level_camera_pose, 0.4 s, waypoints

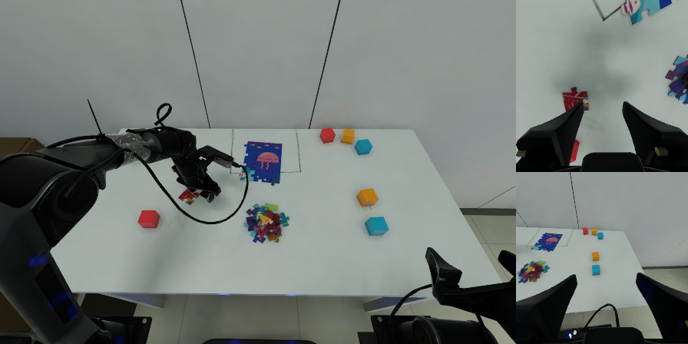R 334 366 99, 15 51 85, 99 -13 -10, 100. L -173 567 345, 4 100 -3, 84 -5 -54, 65. Camera 617, -1 80 60, 100 1 0
R584592275515551585599487490100 L457642336504600497584495446065

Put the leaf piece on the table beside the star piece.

L496641323502600498580497440066
